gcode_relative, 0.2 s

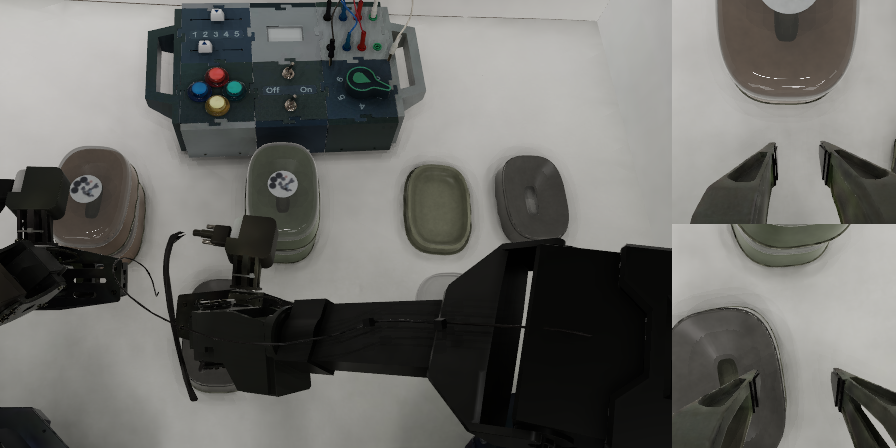R 179 21 69, 31 -16 -94, -17 -98 11, 48. L 231 233 90, 38 -2 -93, -3 -100 1, 26. Camera 4 -2 767, 39 -9 -92, -4 -100 8

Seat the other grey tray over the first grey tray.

T1 G91 G1 X-3.5 Y8.3 Z-3.0 A0.0 B0.2 C3.8 S46.8
T2 G91 G1 X0.7 Y0.1 Z-0.2 A0.1 B0.0 C-0.1 S25.4
